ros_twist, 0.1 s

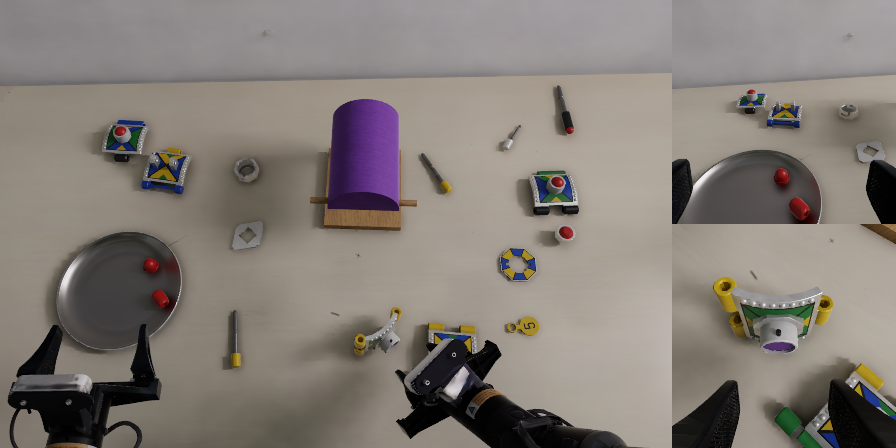R 168 -95 76, 54 46 -71, 64 -77 0, 52. L 177 313 188, 97 6 -21, 4 -99 -10, 100. Camera 10 -1 872, 43 3 -90, 1 -100 -3

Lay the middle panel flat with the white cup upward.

right_twist: {linear: {x: 0.013, y: 0.012, z: -0.006}, angular: {x: 0.02, y: 0.00, z: -0.03}}
right_gripper: {position: 0.051}
left_twist: {linear: {x: 0.000, y: 0.000, z: 0.000}, angular: {x: 0.00, y: 0.00, z: 0.00}}
left_gripper: {position: 0.100}
